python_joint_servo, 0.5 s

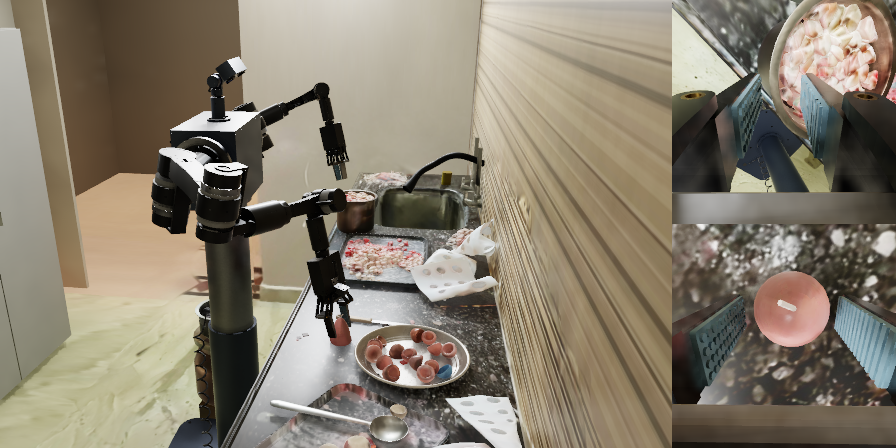R joints -12 39 -112 64 85 91, 381 -286 37, 23 -13 -96, -47 -88 1, 60. L joints -24 -32 -100 82 -104 151, 294 635 202, 24 -22 -95, 70 -63 32, 26. Camera 522 -1713 857, -10 93 -34, 99 11 0
right.servo_j([-0.209, 0.684, -1.949, 1.120, 1.480, 1.592])
right.gripper.move(0.060)
left.servo_j([-0.419, -0.565, -1.750, 1.431, -1.808, 2.629])
left.gripper.move(0.026)

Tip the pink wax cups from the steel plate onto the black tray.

right.gripper.move(0.076)
left.gripper.move(0.028)
